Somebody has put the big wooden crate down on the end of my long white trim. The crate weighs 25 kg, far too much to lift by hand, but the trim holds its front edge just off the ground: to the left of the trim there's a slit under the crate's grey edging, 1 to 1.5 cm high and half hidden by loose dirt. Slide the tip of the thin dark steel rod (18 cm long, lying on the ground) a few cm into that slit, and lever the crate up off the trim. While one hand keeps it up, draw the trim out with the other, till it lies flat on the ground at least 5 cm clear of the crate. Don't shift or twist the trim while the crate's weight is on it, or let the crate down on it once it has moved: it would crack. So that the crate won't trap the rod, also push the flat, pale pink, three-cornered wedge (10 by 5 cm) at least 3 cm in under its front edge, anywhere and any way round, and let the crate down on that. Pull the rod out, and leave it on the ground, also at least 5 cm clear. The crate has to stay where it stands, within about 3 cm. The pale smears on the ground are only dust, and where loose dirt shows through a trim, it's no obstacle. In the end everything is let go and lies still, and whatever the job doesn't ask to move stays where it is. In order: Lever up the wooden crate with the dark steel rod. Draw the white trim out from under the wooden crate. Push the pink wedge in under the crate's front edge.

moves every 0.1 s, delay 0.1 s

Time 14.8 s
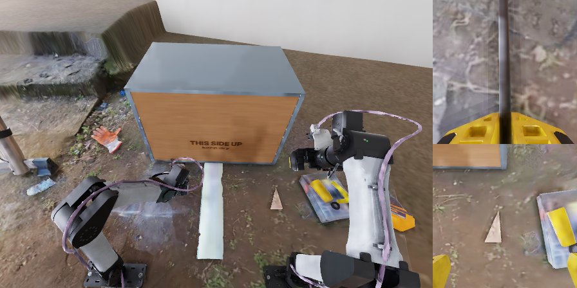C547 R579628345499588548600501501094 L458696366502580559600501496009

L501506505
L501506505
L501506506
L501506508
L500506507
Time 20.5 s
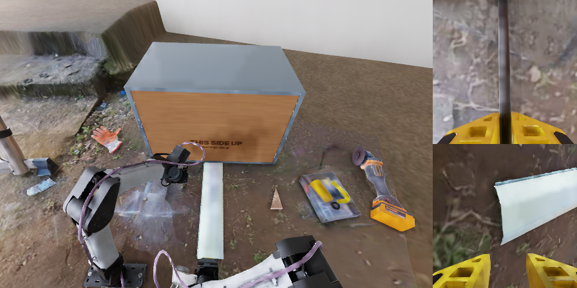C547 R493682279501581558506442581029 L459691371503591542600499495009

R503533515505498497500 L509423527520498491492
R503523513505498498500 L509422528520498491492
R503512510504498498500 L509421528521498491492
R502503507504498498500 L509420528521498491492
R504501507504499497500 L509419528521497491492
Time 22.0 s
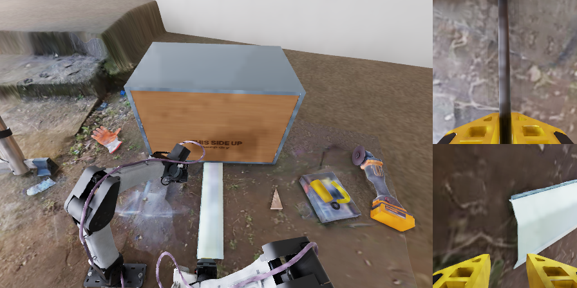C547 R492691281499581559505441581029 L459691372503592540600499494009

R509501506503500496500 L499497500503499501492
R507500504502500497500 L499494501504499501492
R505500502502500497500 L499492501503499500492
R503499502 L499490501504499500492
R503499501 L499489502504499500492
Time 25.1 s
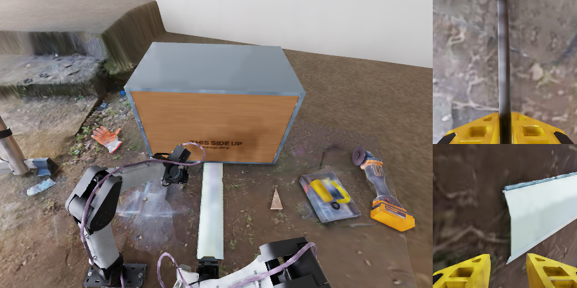C547 R494691283503579561502438579029 L459692371502592539600500494009

L514413532526499488492
L514413532526499488492
L514413532526499488492
L514412532526499488492
L514412532526499488492
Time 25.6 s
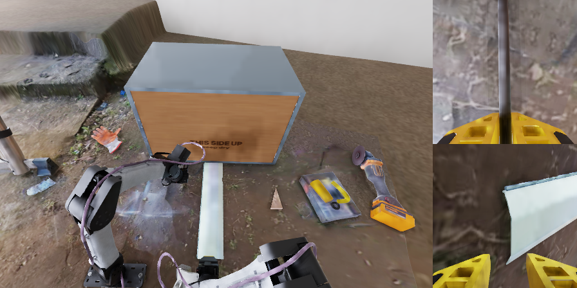C547 R494691283503579561502438579029 L459692371502592539600500494009

L514412532525499488492
L514412532525499488492
L514412532525499488492
L514412532526499489492
L514412532525499489492
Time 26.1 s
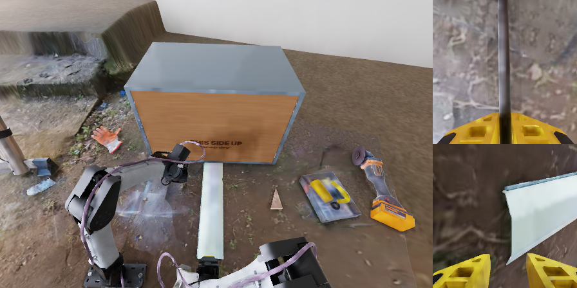C547 R494691283503579561502438579029 L459691371503592538600499494009

L514412532525499489492
L514412532525499489492
L514412532525499489492
L514412532525499489492
L514412532525499489492
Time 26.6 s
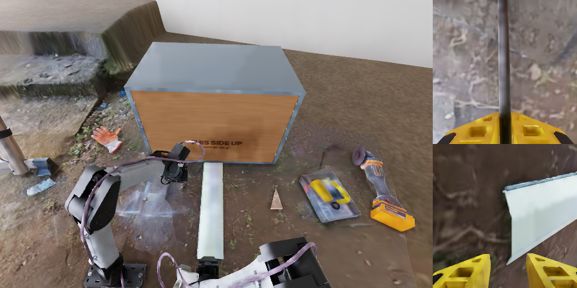C547 R494691283503579561502438579029 L459691371503593538600499494009

L514412532525499489492
L514412532525499489492
L514412532525499489492
L514412532525499489492
L514412532524499489492
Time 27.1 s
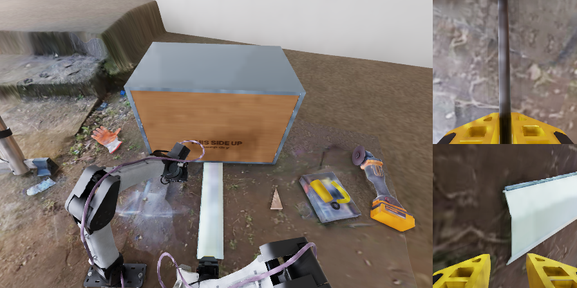C547 R494691283503579561502438579029 L459690371503593537600499494009

L514412532524499489492
L514411532524499489492
L514411532524499489492
L514411532524499489492
L514411532525499489492
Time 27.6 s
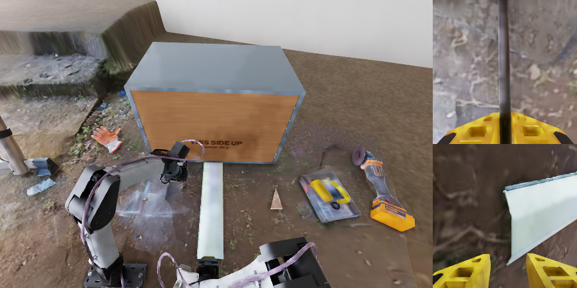C547 R494691283503579561502438579029 L459690372503593536600499494009

L514411532525499489492
L514411532525499489492
L511434526518499493492
L507456519512499496492
L503477511506499499492
L499497503501499502492
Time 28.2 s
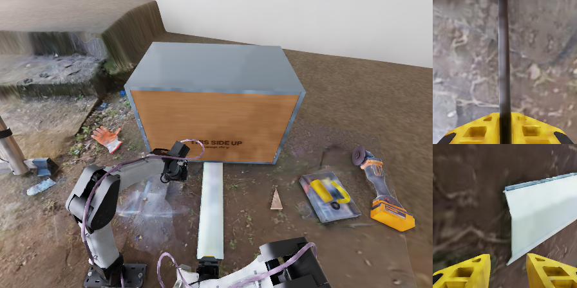C547 R494691283503579561502438579029 L459689372503593536600499494009

L499496504
L499494504
L500492504
L500491505
L500491505
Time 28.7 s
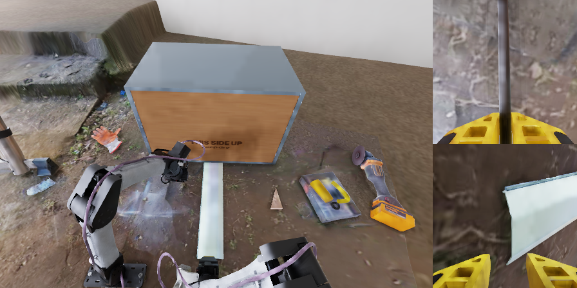C547 R494691283503579561502438579029 L459691371502594535600500493009

L500490505
L500490505
L500490505
L500490505
L500490505
L500489505503499500492
L500489505
L501489505
L504481509506500498492
L507472512509500496492
L509458518514500494492
L512444523518500491492
L514429527522500489492
L516415531527500487492
L516415531527500487492
L516415531527500487492
L515414531527500487492
L515414531527500487492
L515413531527500487492
L515412531527500488492
L516412531527500488492
L515411531526500488492
L514411531526500488492
L514410532526499488492
L515410531526500488492
L515409531526500488492
L514409532525500488492
L514409532525500488492
L514409532525500488492
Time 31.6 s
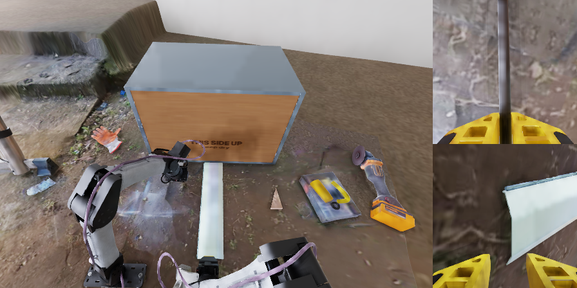C547 R494691283503579561502438579029 L459690371502594534600500493009

L515409531525500488492
L515409531525500488492
L515409532525500489492
L514408532525500489492
L514408532525500489492
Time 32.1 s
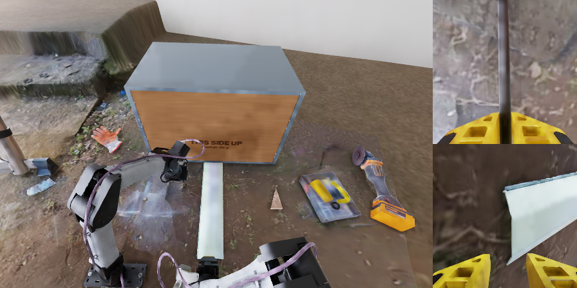C547 R494691283503579561502438579029 L459690371503594533600499493009

L514408532525499489492
L514409532524499489492
L514408532524499489492
L514408532524499489492
L514409532525499489492
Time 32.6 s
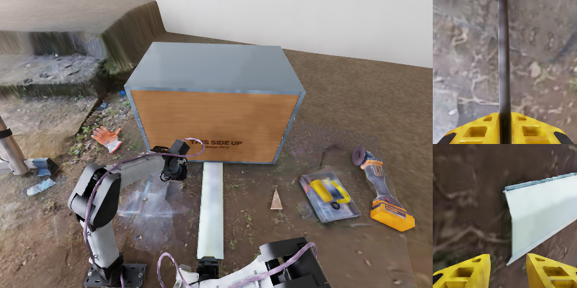C547 R494691283503579561502438579029 L458689372503595532600499493009

L514409532525499489492
L514408532525499489492
L514408532525499489492
L514408532525499489492
L514408532525499489492
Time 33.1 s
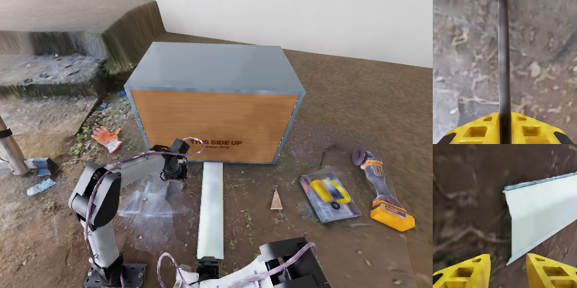C547 R494691283503579561502438579029 L458689372503595531600499493009

L514407533525499489492
L514407533525499489492
L514407532525499489492
L514407533525499489492
L514407533525499489492
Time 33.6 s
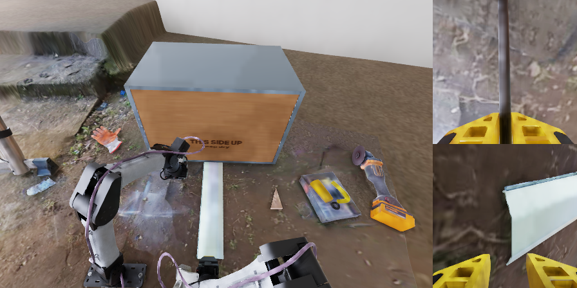C547 R494691283503579561502438579029 L458688372503596529600499493009

L514407533525499489492
L514407532525499489492
L514407533526499489492
L511430527520499492492
L508453521514499495492
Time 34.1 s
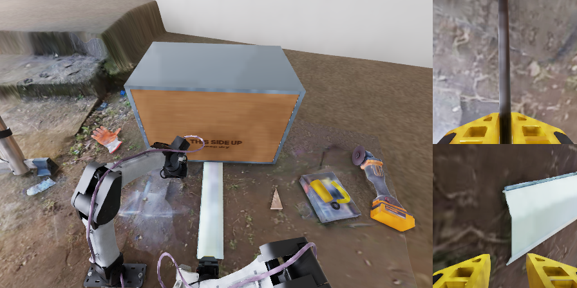C547 R494691283503579561502438579029 L458687372503596528600499493009

L504473513508499498492
L500493506502499501492
L500492506
L501490507
L502485508504499500492
L502483508505499499492
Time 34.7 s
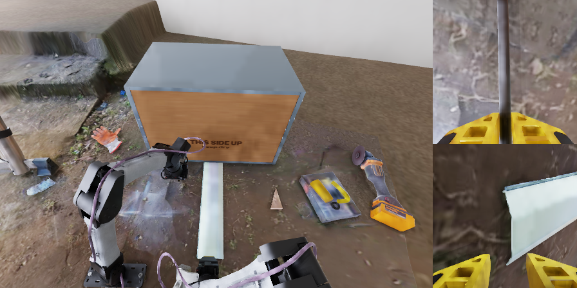C547 R494691283503579561502438579029 L458689371501597526600501493009

L502483508505499499492
L502482509505499499492
L502482509505499499492
L502482509505499499492
L502482509505499499492
L502482509505499499492
L502482508505499499492
L502482508505499499492
L502483508505499499492
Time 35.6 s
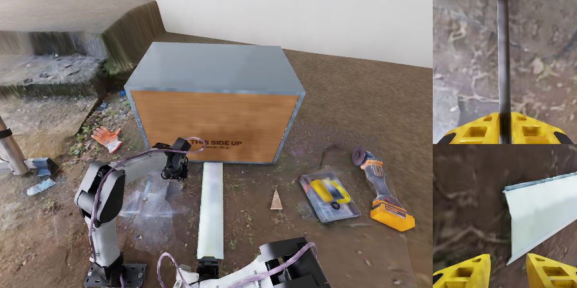C547 R494691283503579561502438579029 L458690371501597525600501493009

L502483508505499499492
L504478510508500497492
L507473512510500496492
L509459517514500494492
L511445522519500492492
L513431527523500490492
L515417531528500488492
L514417531528500488492
L514417530528500488492
L514416531529499488492
L514416531529499488492
L514415531530499488492
L514414531530500488492
L513414531530499488492
L513414531530499488492
L514413531530499488492
L513413531530499488492
L513412531530500488492
L513412532530500488492
L513411532530499488492
L513411532530499488492
L513410532530499488492
L513410532530499488492
L513409532530499488492
L513408532530500488492
L513408532530500488492
L513408533530499488492
L513407533529499488492
L513407533529499488492
L513406533529499488492
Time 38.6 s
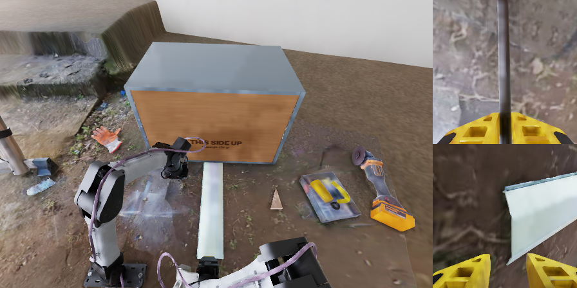C547 R494691283503579561502438579029 L458689371501597525600501493009

L513407533529500488492
L513407533528500488492
L513407533528500488492
L513406533528500488492
L513407533528499488492
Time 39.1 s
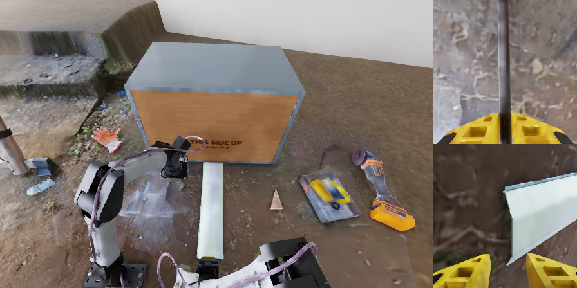C547 R494691283503579561502438579029 L458688372501597525600501492009

L513407533528499488492
L513408533528499488492
L513408533527500488492
L513409533527500488492
L514410532527500488492
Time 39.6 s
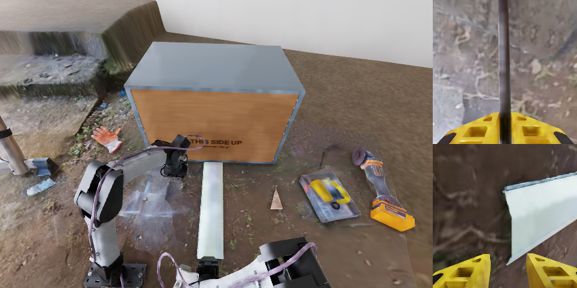C547 R494691283503579561502438579029 L458686372501597524600501492009

L514411532527499488492
L513412532527499489492
L513412532526499489492
L513413532526499489492
L513414532526499489492
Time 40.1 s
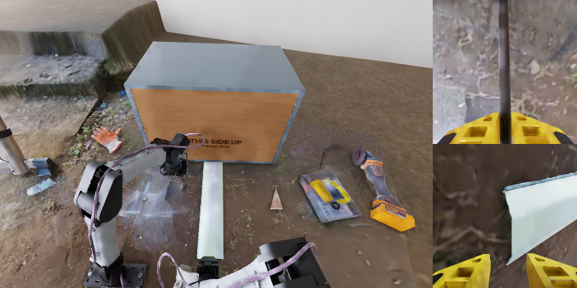C547 R494691283503579561502438579029 L458685373501597525600501492009

L510440525520499492492
L507464519513499495492
L504484511507499498493
L500504504501499501493
L500503504
L500502505
L501499506
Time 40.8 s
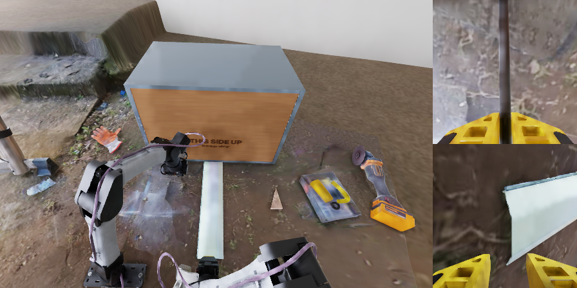C547 R494691283503579561502438579028 L458685372500597523600502492009

L501496506504499499492
L502494507504500499492
L502494507505500499493
L502494507505499499493
L502494507505499499493
L502493507505499499493
L502494507505499499493
L501494507505499499493
L501493508505499499493
L502493507505499499493
L504483509507500498493
L506473511509500496493
L508460516513500494493
L510446521518500492493
L512432524522500490493
L514418528526500488493
L513418528526500488493
L513418528526500488493
L513418528526500488493
L513417528526500488493
L513417528526500488493
L513416528525500488493
L513416528525500488493
L513415528525500488493
L513416528525500489493
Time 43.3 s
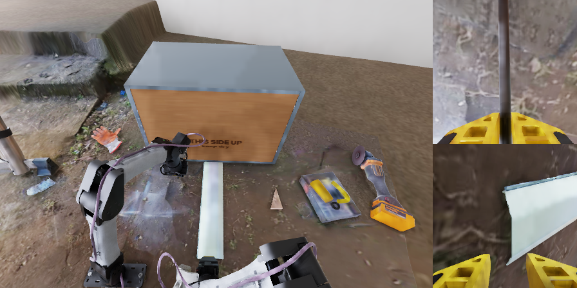C547 R494691283503579561502438579028 L458685372500598522600501492009

L513416528525500489493
L512417528525500489493
L512418528524500489493
L512419528524500489493
L512419528524500489493
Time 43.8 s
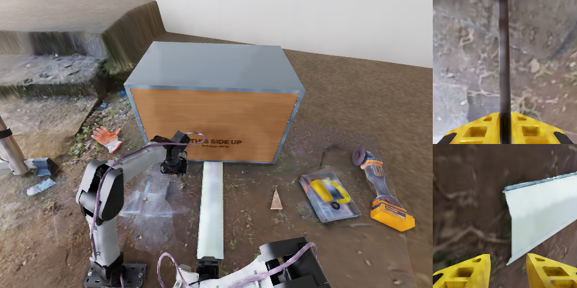C547 R494691283503579561502438579028 L458683373501598522600501492009

L512420527523500489493
L512421527523500489493
L513423526523500490493
L513426525522500490493
L512427525522499490493
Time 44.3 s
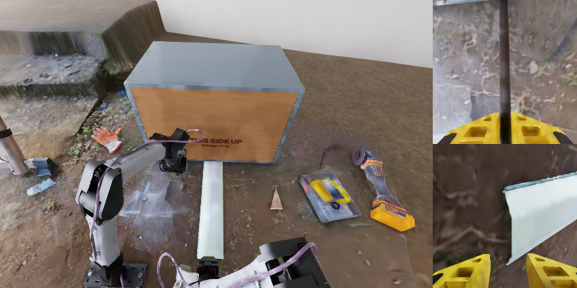C547 R494691283503579561502438579028 L458681374501597522600501491009

L512427525522499490493
L512427525521499490493
L512428525521499490493
L509451519515499493493
L507474513509499495493
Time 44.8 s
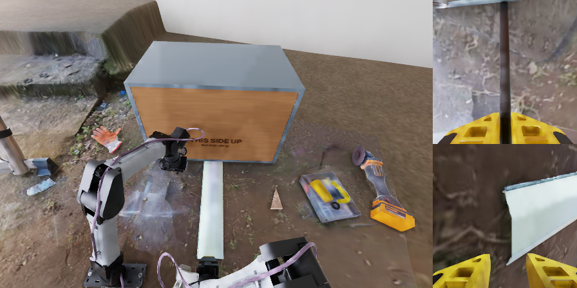C547 R494691283503579561502438579028 L458680374500598522600501491008

L504493506503499498493
L500512499497499501493
L500511499
L501509500
L502504502
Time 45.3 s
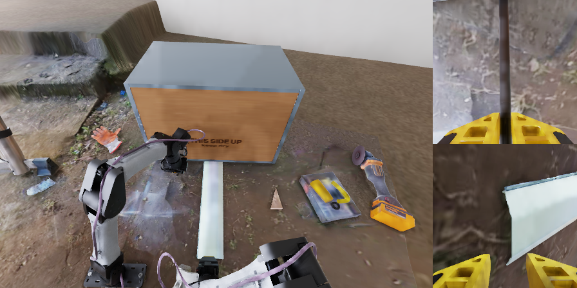C547 R494691283503579561502438579028 L458682373499598519600503491009

L502501504
L502499504
L502499504
L502499504
L502499504
L502499504
L502499504
L502499504
L502499504
L502499504
R501505503 L501499504
R501509505 L501499504
R501512507 L501499504
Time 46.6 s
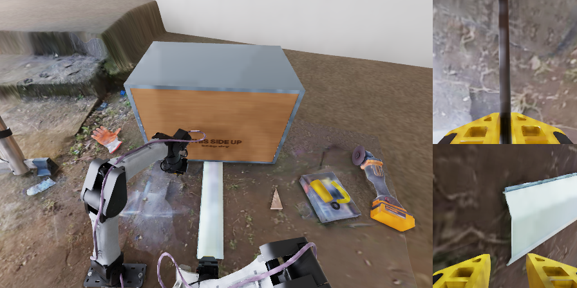C547 R493692283502579561503439579028 L458683373499598518600503491008

R503511507 L501499504
R503511507 L501499504
R503511506 L501499504
R503512507500499499500 L501499504
R504513508 L501499504
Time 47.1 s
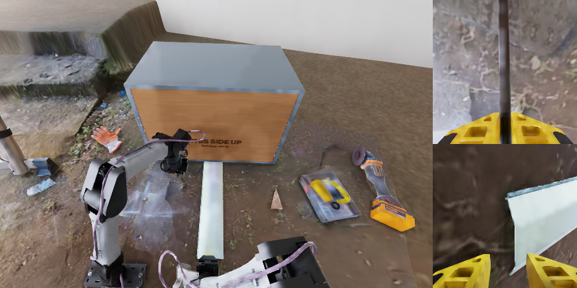C547 R493694284501579561503439579028 L458683373499598518600503491008

R503513507 L501499503
R502509505 L501499503
R502506503 L501499504
R503505503 L501499503
R504505504 L501499504
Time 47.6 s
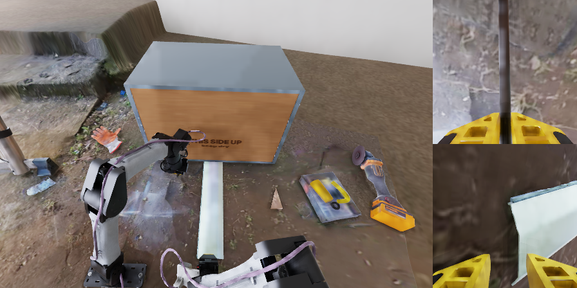C547 R493697285500580560503440580028 L458683373499598518600503491008

R505505504 L501499504
R505504504 L501499504
R506504504 L501499503
R505504503 L501499503
R505504503 L501499504
R505504503 L501499503
R505504503 L501499503
R505504503 L501499503
R505504503 L501499504
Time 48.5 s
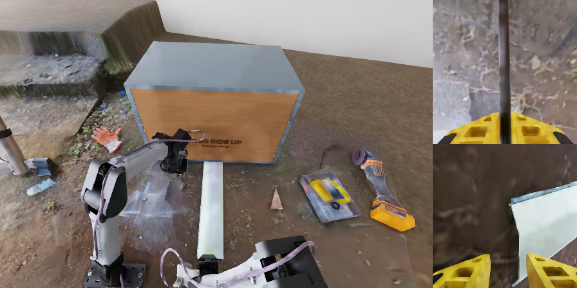C547 R493697286500580560503440580028 L458683373499598518600503491008

R503502503 L501499504
R502501502 L501499503
R502501502 L501499503
R502501501 L501499503
R502501501 L501499503
R502501501 L501499503
R502501501 L501499503
R501501501 L501499503
R501501501 L501499503
L501499503
L501499503
R501501506 L501499503
R501501510 L501499503
R501501513 L501499503
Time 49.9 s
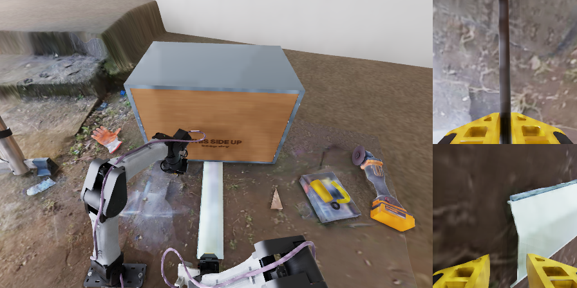C547 R494697287501579561502439579028 L458683372499598517600503491008

R501501514 L501499504
R500501514 L501499504
R500501513 L501499503
R500501507 L501498503
R499501502497500501500 L501499503
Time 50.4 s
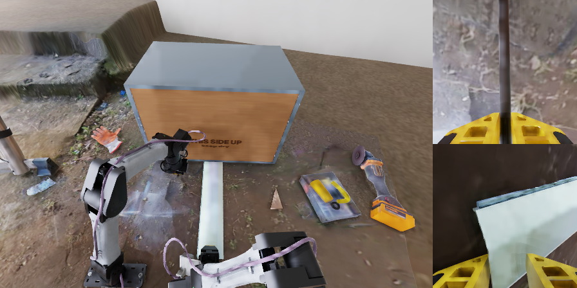C547 R495697294502578563502437577028 L458683372499598517600503491008

R499501498497500501472 L501499504
R499501498497500501472 L501498504
R499500498497500501483 L501498504
R499501495496500501483 L501498504
R499501495496500501483 L501498504
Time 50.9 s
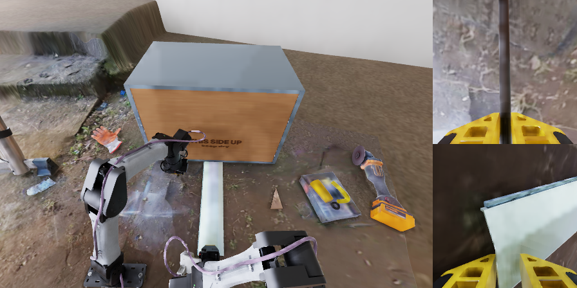C547 R495697295502577564501436577018 L458683372499598517600503491009

R499502489496500501490 L501498504
R499503483495500501490 L501498504
R499503471495500501490 L501498503
R500504459495501501490 L501498503
R501502450495501501490 L501498504
R502501447493501501490 L501499503
